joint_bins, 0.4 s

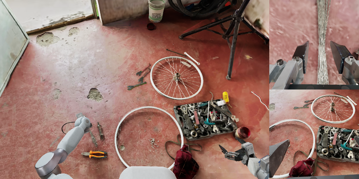R joints -133 51 108 123 52 -33 -51, 303 -442 523, 75 32 -58, 39 -92 1, 101. L joints 27 -46 32 -60 -111 29 -42, 506 414 44, 21 13 -97, 48 -88 -1, 35. Camera 42 34 1524, 49 1 -87, 2 -100 0

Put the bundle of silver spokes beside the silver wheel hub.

128 128 128 128 128 128 128 255 131 153 118 78 105 127 95 91
